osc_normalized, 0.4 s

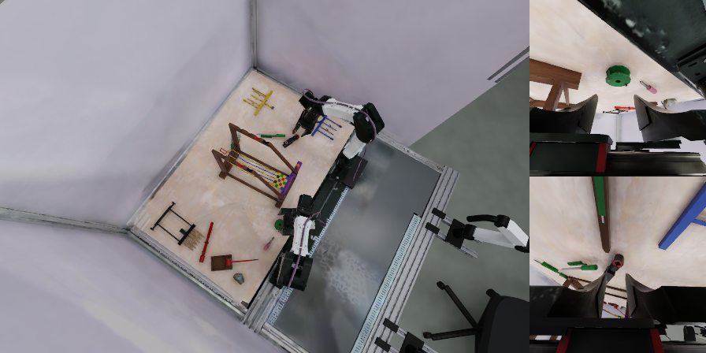R 293 -322 62, 22 11 -97, -97 -10 -23, 37. L 123 146 61, 18 12 -98, -55 84 0, 72. Camera 128 300 1298, 15 -24 -96, -84 -54 1

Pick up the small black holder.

[-0.006, -0.009, 0.014, -0.075, -0.219, 0.392, 0.13, 0.000, 0.000, 0.000, 0.000, 0.000, 0.000, -0.61]
